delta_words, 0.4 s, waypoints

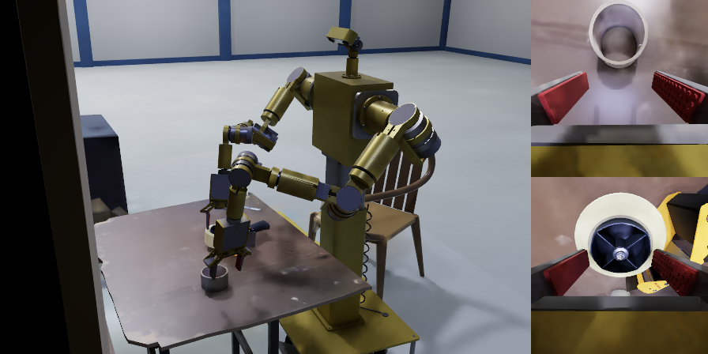R -162 814 1674, -6 94 -35, 100 7 1, 82. L -121 807 1365, -16 97 20, 82 1 57, 81. Camera 882, 0 34 94, 100 0 0

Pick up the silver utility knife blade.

R right 4 up 30 away 20 cw 1 close 1 L down 1 tipaway 0 open 2
